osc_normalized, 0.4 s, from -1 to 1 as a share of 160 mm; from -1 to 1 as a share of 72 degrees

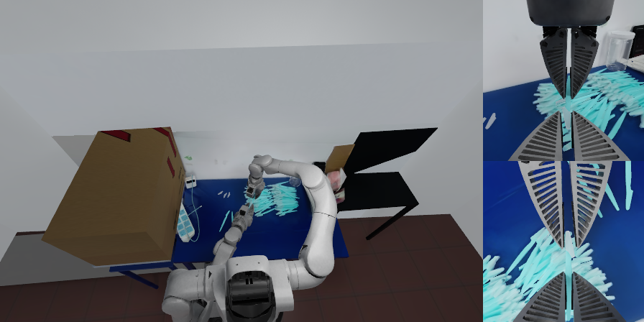R 528 -100 88, 0 0 -100, 50 87 0, 9. L 471 -67 85, 78 -38 -50, -44 -90 0, 15. Camera -129 22 1303, 61 -4 -79, -8 -100 -1

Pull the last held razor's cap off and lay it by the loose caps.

[-0.001, 0.001, -0.001, 0.001, 0.001, -0.001, 0.92, 0.000, 0.000, 0.003, -0.002, -0.002, -0.001, 0.99]
